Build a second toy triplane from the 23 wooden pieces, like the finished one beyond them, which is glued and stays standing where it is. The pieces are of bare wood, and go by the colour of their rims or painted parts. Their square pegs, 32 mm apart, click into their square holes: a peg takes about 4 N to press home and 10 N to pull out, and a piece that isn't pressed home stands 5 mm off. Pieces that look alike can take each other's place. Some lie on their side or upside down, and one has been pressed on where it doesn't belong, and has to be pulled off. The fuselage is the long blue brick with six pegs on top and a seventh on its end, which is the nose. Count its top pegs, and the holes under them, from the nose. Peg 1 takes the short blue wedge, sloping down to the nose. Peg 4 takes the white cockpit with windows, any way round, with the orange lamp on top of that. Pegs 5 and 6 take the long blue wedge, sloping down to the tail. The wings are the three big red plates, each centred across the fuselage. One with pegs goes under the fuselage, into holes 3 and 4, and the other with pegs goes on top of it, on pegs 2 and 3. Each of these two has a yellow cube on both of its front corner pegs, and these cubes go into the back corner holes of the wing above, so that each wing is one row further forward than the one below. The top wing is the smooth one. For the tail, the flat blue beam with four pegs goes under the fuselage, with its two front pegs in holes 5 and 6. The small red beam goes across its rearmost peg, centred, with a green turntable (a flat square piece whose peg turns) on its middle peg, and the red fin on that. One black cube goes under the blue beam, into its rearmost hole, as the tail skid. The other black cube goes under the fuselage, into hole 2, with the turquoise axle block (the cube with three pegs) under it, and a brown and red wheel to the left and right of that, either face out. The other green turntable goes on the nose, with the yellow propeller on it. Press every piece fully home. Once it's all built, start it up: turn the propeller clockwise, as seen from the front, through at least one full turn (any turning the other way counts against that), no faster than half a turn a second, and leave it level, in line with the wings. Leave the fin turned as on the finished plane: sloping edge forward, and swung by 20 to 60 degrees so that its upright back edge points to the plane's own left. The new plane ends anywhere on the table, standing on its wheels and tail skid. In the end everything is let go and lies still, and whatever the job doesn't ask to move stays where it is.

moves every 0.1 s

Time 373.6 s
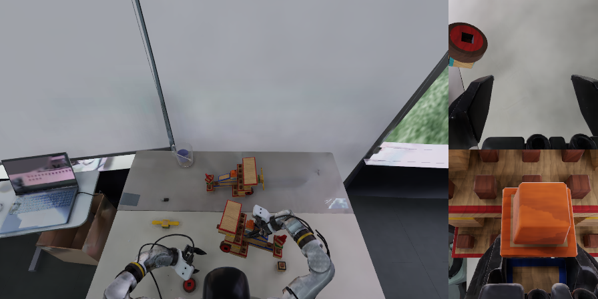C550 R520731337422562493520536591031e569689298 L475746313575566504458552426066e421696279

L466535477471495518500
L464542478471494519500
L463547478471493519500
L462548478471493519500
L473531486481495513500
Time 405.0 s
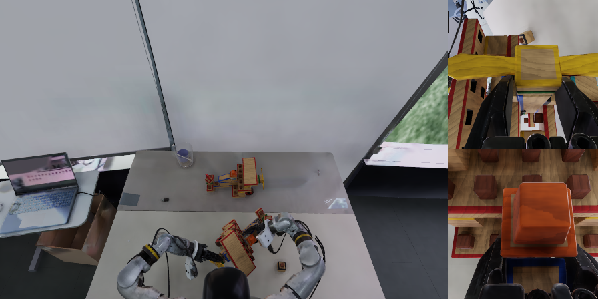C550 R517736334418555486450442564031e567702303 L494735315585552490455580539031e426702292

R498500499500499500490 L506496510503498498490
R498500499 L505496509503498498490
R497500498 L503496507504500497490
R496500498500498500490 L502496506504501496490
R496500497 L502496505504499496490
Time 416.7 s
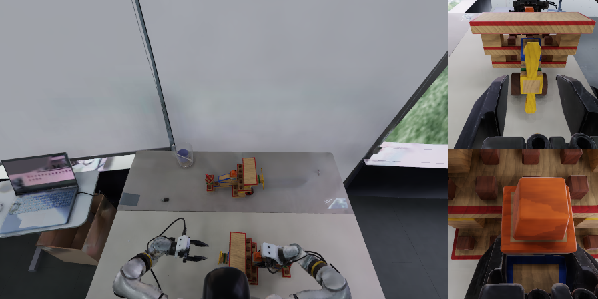C550 R527751318423564504505500600031e578694283 L482733321598521496496499400039e426697291

R508511494496501499490
R508510495496501497490
R507510496496501496490
R505506497497500495490
R503503499499500494490
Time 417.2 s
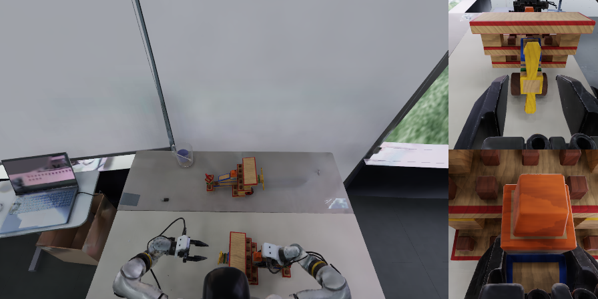C550 R527751318422562504506501600031e578694283 L482733321598521496496499400039e426697291

R504504498498500494490
R504505499499499495490
R504505499499499496490
R504505499499499496490
R504505498499499496490
R504505498499499496490
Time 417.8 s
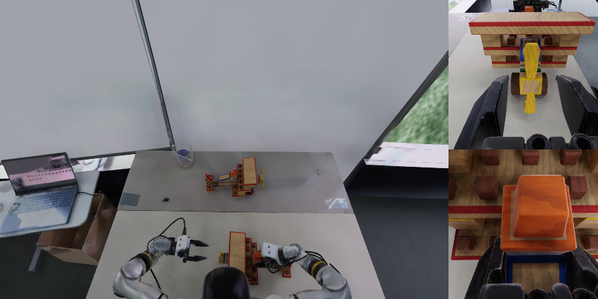C550 R527751318423564504506501600031e578694283 L482733321598521496496499400039e426697291

R504505498499499496490
R504505498499500497490
R503503499
R502503499
R502503499
R502503499
R502503499
R502503498
R502503498
R502503499
R502503499
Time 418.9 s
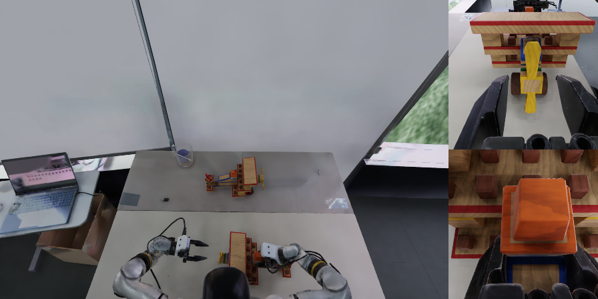C550 R528751318424565504505500600031e578694283 L482734321598521496496499400039e426697291

R503503499
R501502499
R500500500500500500490
R500500500500500500515
R500501500500500500515
R499500500501500501513
R494493502503499504500
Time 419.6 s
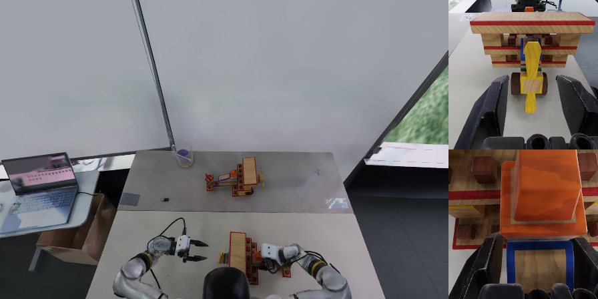C550 R530753317427569503506503600045e578694283 L482734321598521496496499400039e426697291

R494493503503499504500
R494493503503499503500
R495494503503500503500
R504487501 L513507513500500499461
R513479500 L526513526500500499461
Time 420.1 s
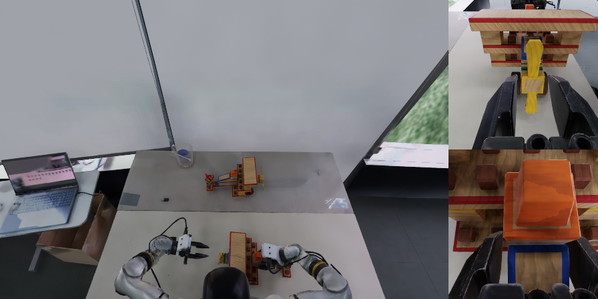C550 R530751317426567504506501600045e578693281 L485736322597521494494498400015e427698293

R522466499 L522509523501500499476
R524457498 L506500516502497500500
R527453498 L498497507
R528453497 L500497503
R517469498 L500497503
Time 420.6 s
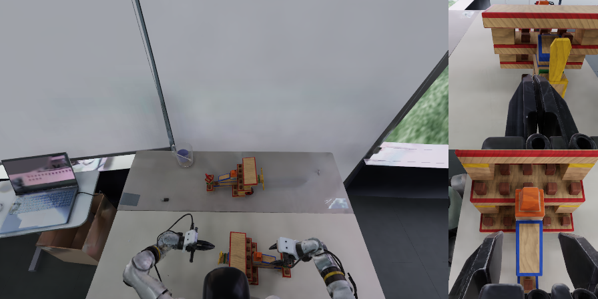C550 R541733317425566505506500600045e579690271 L488738327598521495495498400000e431700298

R507485500 L500497502
R501496501 L500497502
R501497502 L500498501
R500497502
R499498502
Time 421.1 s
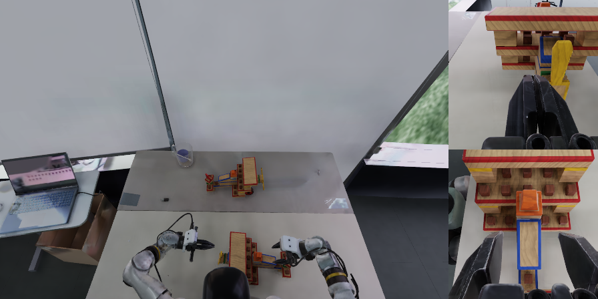C550 R543731317425566504506500600045e579690270 L488737327598521495495499400000e431700298

R500498501
hold
hold
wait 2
L507500497
L514499495
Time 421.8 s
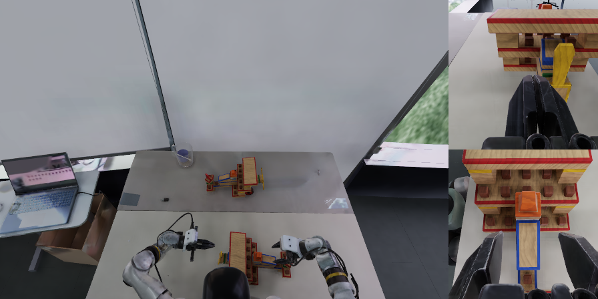C550 R543730317425566504506500600045e579690270 L489736328598521496497499400000e431700298

L517501493
L516504493
L515505495
L514504496
L509502494
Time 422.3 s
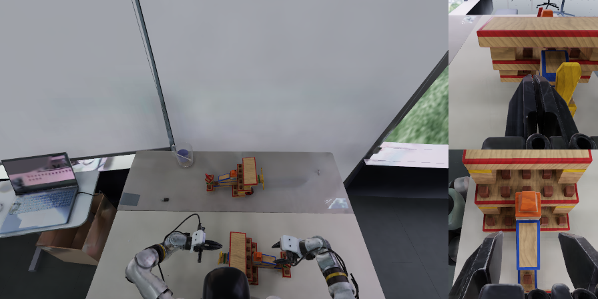C550 R543730317425566504506500600045e579690270 L496736326598520496496499400000e432699300

L504500491
L500500488
L499500487
L499501485
L500501483
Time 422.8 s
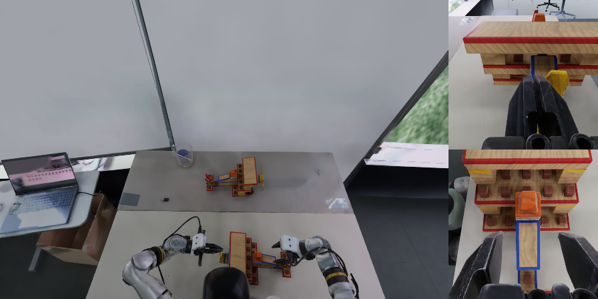C550 R543730317425566504506500600045e579690270 L496735323598521497497500400000e431698298

L500503480
L499504479
L498507477e491506490
L498509477e491508490
L499512476
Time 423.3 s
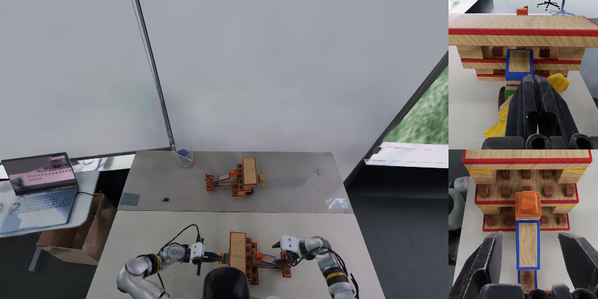C550 R543730317425566504506500600045e579690270 L495737315598521498498499400000e428699294

L499514477
L498518479
L497521481
L497524486
L496525490
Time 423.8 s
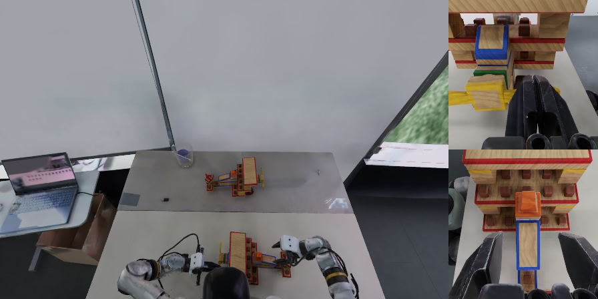C550 R543730317425566504506500600045e579690270 L495745309598522497497499400000e427704294

L496526495
L496525499
L497524505
L497522509
L498519513
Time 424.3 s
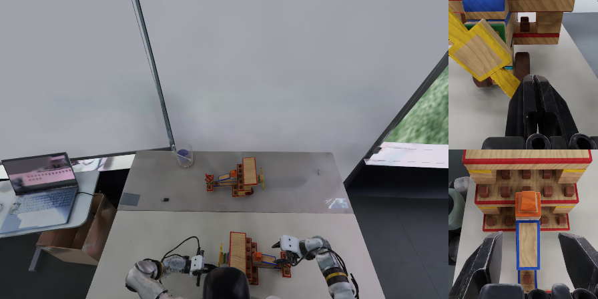C550 R543730317425566504506500600045e579690270 L494755310597522495495500400000e430712296

L498517517
L498511512
L498508512
L499506511
L500507512
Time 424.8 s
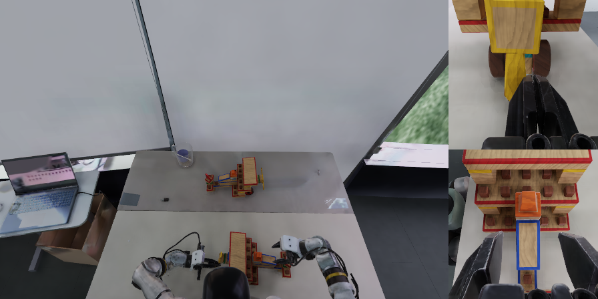C550 R543730317425566504506500600045e579690270 L494759316598522495495500400000e433717299

L499505508
L499503507
L499502506
L500502506
L500503507
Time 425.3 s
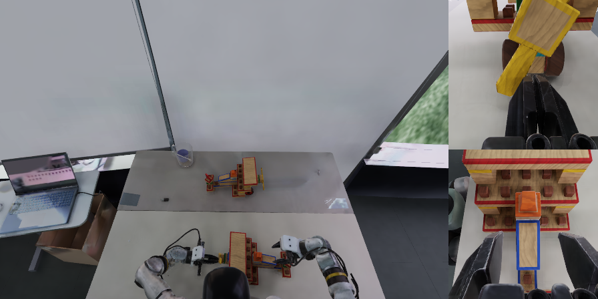C550 R543730317425566504506500600045e579690270 L494760321598521495495500400000e435718300

L500503507
L500503506
L500503503
L500503500
L500503498
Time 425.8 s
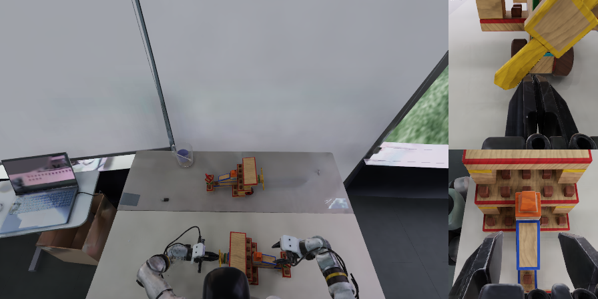C550 R543730317425566504506500600045e579690270 L494760323598521496496500400000e436719300

L499503498
L499503498
L499503498
L500502498
L500501498
hold
L500501498
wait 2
L501497507
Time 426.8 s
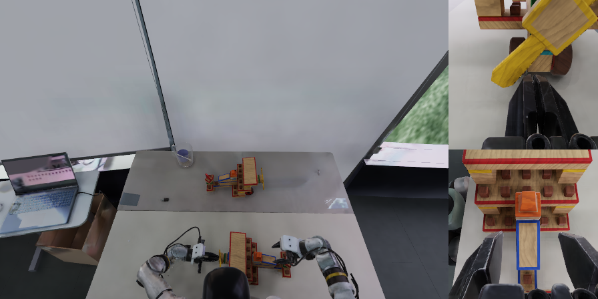C550 R543730317425566504506500600045e579690270 L494760322598521495495499400000e436719301

L502494516
L503488523
L504483525
L504479521
L505476518
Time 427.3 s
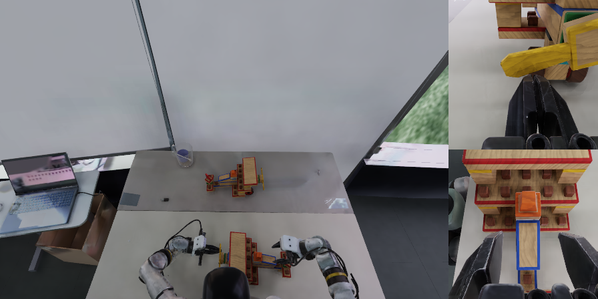C550 R543730317425566504506500600045e579690270 L494756329597522495495498400000e437717303

L505473513
L505472509
L505472504
L505473500
L504474494
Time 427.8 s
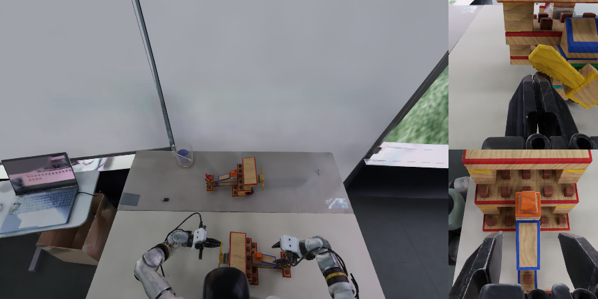C550 R543730317425566504506500600045e579690270 L495745332598522496496498400000e435708303

L504477489
L504480484
L504482481
L503485478
L503488476
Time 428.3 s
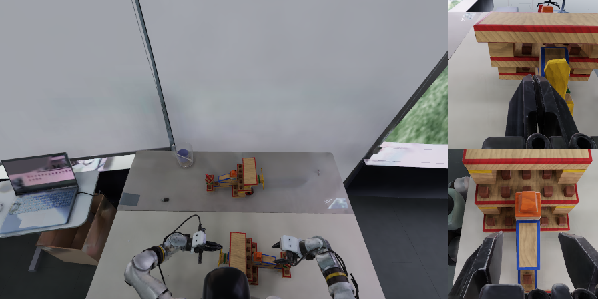C550 R543730317425566504506500600045e579690270 L496737325598522497497498400000e431701298

L502493474
L501497473
L501501473
L500503475502502499500
L501502483502502498500
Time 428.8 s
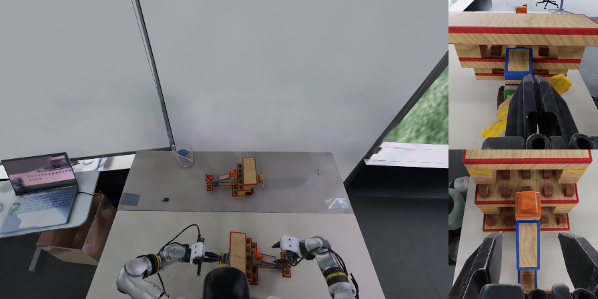C550 R543730317425566504506500600045e579690270 L496737315597522497497499400000e427699293

L500505486
L500506488
L500507488
L500503492
L500503493
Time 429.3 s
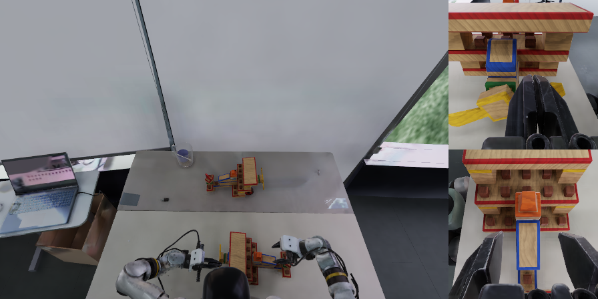C550 R543730317425566504506500600045e579690270 L495740311598522496496499400000e426701292

L500503494
L500503494
L500503495
L500504495
L500504496
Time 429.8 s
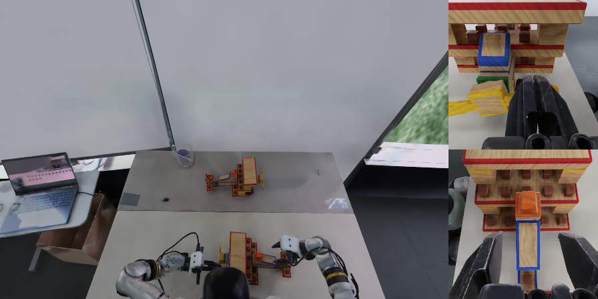C550 R543730317425566504506500600045e579690270 L495742309598521496496499400000e426702292

L501503497
L501502498
L501501498
L500500498
hold
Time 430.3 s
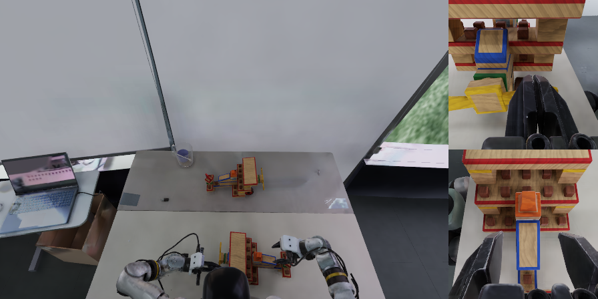C550 R543730317425566504506500600045e579690270 L495743309598521496496500400000e426703292

hold
hold
hold
hold
hold
L500501499
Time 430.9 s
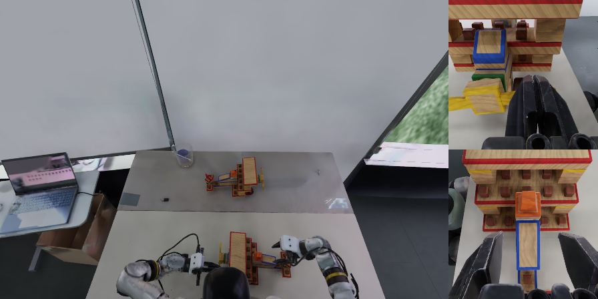C550 R543730317425566504506500600045e579690270 L495743309598521496496500400000e426703292

L500503498
L500504498
L500504499
L500502500
L500502500
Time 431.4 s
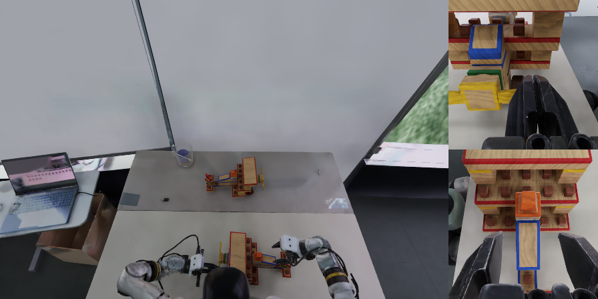C550 R543730317425566504506500600045e579690270 L495744308598521496496500400000e426704293

hold
hold
hold
hold
L495495502
L489491504
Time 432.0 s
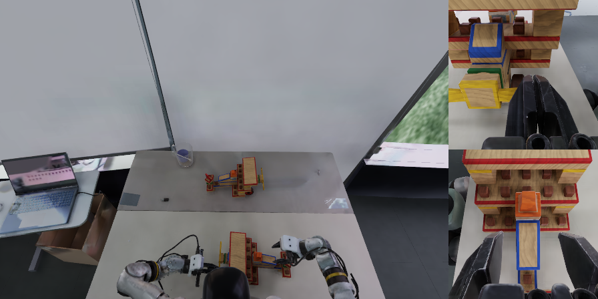C550 R543730317425566504506500600045e579690270 L494744308598521496495500400000e426703292

L484491504500500500540
L484493504499500500540
L485496503499500500539
L487497504500499500519
L489497503500499499506
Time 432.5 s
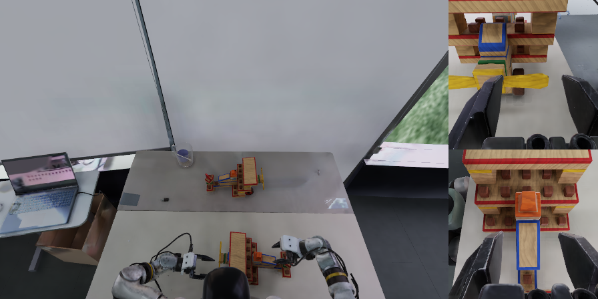C550 R543730317425566504506500600045e579690270 L487742309597522495494500400049e424701289

L490498503
L491498503
L490498503
L491498503
L494499503
